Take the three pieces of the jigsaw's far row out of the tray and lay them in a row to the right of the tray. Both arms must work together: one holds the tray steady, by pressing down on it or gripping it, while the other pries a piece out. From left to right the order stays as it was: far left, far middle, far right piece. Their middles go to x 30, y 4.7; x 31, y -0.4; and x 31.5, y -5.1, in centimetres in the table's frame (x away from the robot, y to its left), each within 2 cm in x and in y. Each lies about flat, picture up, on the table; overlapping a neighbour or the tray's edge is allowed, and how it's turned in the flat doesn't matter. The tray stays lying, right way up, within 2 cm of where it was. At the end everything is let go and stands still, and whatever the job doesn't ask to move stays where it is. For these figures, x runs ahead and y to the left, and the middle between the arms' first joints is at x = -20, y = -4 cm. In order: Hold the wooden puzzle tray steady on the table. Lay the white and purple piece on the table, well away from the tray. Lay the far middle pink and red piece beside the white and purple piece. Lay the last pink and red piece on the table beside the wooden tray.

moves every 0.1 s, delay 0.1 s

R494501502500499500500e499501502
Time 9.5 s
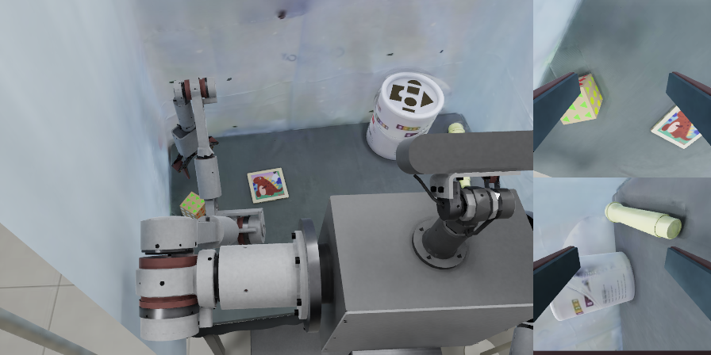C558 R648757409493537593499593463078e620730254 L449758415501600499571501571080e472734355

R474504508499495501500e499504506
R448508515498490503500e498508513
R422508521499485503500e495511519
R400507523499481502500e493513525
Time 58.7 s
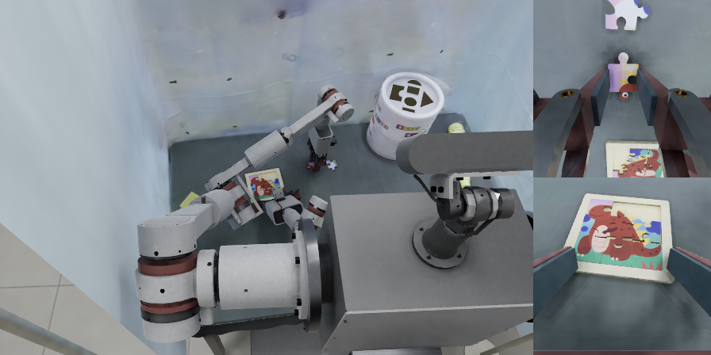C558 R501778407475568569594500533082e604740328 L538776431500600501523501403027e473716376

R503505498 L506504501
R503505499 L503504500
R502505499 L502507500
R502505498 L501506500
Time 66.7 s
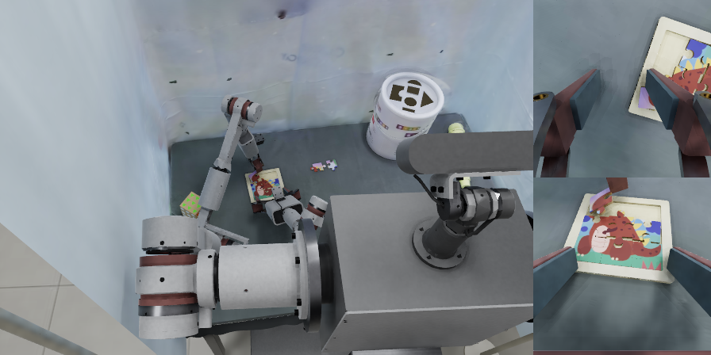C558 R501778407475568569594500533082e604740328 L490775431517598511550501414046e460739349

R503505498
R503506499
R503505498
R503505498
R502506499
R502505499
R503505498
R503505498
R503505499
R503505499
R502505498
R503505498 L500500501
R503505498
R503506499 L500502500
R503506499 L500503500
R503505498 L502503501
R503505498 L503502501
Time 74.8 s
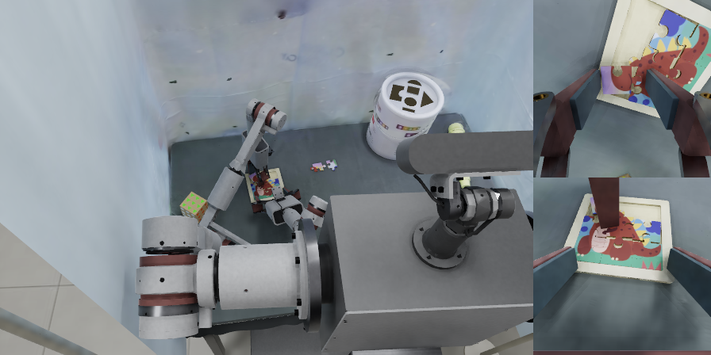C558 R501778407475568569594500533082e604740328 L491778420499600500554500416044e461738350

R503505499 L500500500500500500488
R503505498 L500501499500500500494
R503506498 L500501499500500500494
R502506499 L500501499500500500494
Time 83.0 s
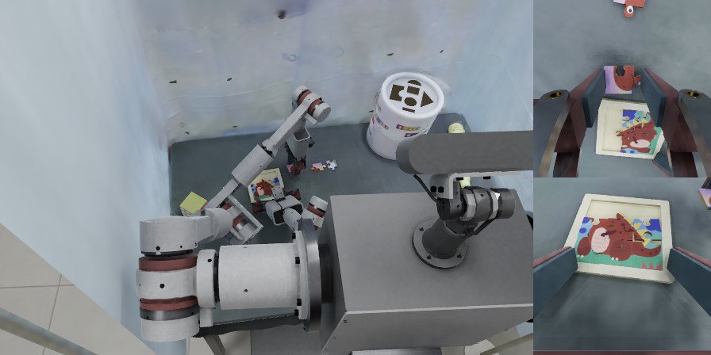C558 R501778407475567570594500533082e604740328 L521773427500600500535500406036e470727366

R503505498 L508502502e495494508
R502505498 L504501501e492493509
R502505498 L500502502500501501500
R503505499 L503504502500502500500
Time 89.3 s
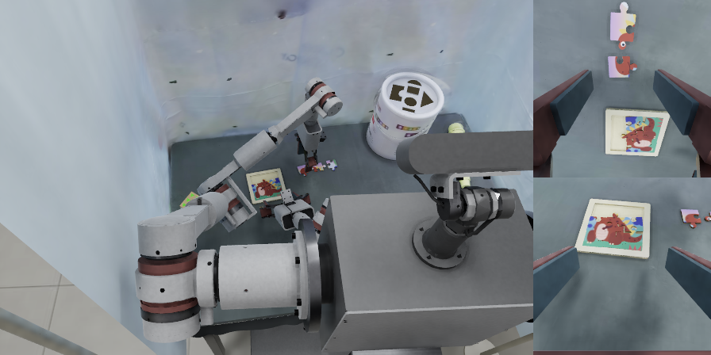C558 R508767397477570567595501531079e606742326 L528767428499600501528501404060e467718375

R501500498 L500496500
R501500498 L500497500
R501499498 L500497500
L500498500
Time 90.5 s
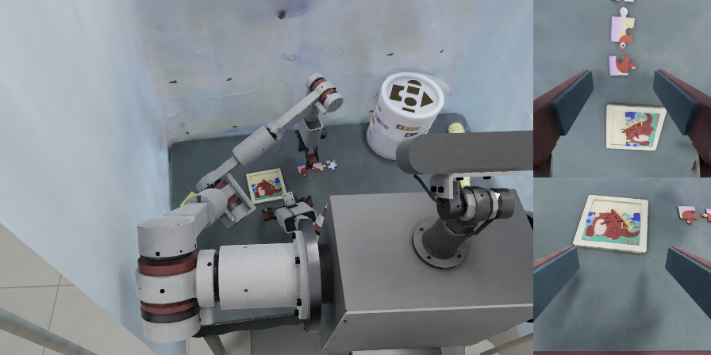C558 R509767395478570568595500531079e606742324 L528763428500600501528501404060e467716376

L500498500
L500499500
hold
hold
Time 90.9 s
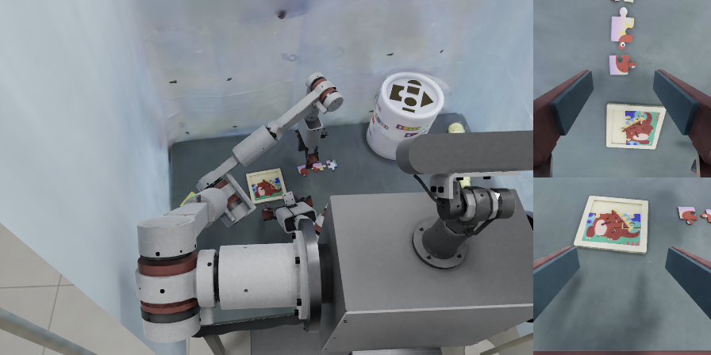C558 R509767395478570568595500531079e606742324 L528763428499600501528501404060e467716376

hold
hold
hold
hold
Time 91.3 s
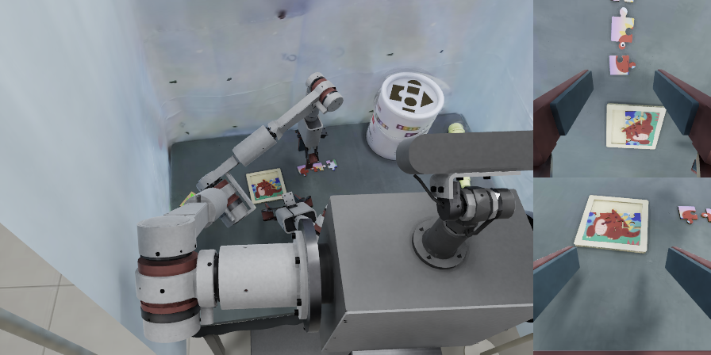C558 R509767395478570568595500531079e606742324 L528763428500600501528501404060e467716376

hold
hold
hold
hold
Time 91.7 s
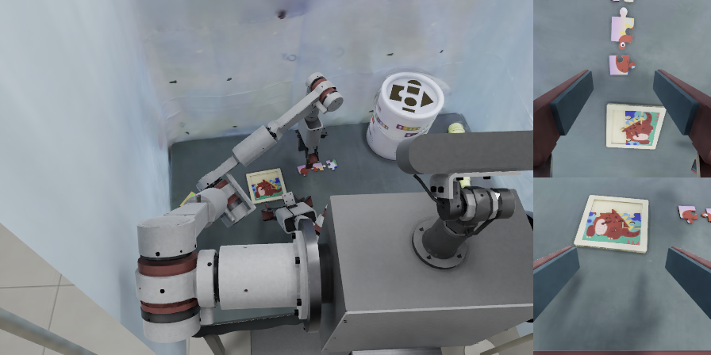C558 R509767395478570567595500531079e606742324 L528763428500600501528501404060e467716376

hold
hold
hold
hold
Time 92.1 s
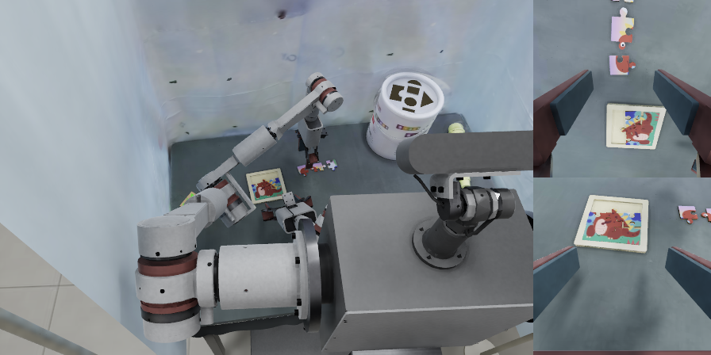C558 R509767395478570567595500531079e606742324 L528763428500600501528501404060e467716376

done
